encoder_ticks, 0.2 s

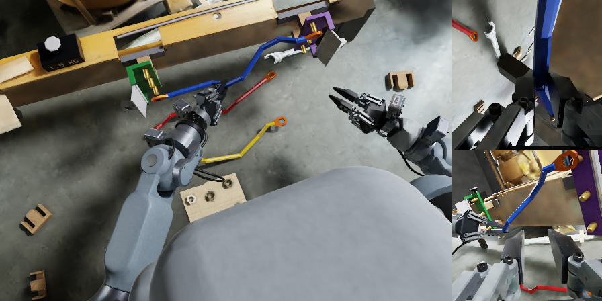R joints -103 56 43 81 58 27 -67, 288 -322 291, 79 62 3, 60 -75 -29, 25. L joints 68 -71 5 -101 -126 1 -24, 420 -96 237, 57 -69 -45, 61 -1 79, 13. Camera 101 23 1206, 16 -6 -98, -35 -94 0
874,2686,2542,2965,2705,2350,1287,25,2825,1242,2103,902,618,2064,1776,13

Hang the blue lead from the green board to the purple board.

874,2686,2542,2965,2705,2350,1287,26,2809,1235,2102,917,614,2068,1769,0
